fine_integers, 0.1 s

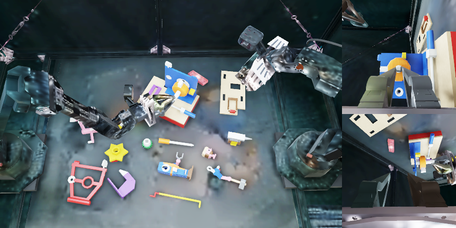R 192 -235 232, 40 48 -78, -78 63 -1, 32. L 178 -35 102, 54 -84 0, -1 -1 -100, 9. Camera -313 -21 961, 45 -1 -89, -1 -100 1
19203,-23544,23219,-10864,22562,3613,3210,17848,-3527,10245,-5763,18933,-19107,912

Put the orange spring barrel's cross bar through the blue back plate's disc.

19178,-23550,23215,-10876,22554,3613,3209,18487,-3677,9944,-5917,18844,-19063,0
